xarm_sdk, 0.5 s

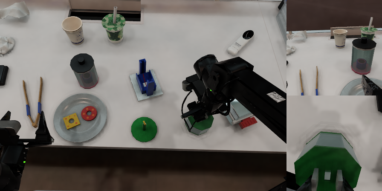R 287 -200 84, 1 1 -100, 41 -91 0, 32. L 245 307 163, 100 2 -4, 2 -100 -1, 88. Camera 8 -6 737, 47 -1 -88, 1 -100 2
right.set_servo_cartesian([286.9, -200.5, 83.5, -179.8, -0.6, 24.1])
right.set_gripper_position(313)
left.set_servo_cartesian([244.6, 307.2, 162.7, -162.5, -87.3, -16.3])
left.set_gripper_position(850)

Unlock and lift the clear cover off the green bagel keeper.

right.set_servo_cartesian([286.9, -200.5, 72.0, -179.9, -0.2, 24.2])
right.set_gripper_position(211)
left.set_servo_cartesian([244.6, 307.3, 162.8, -162.2, -87.3, -16.5])
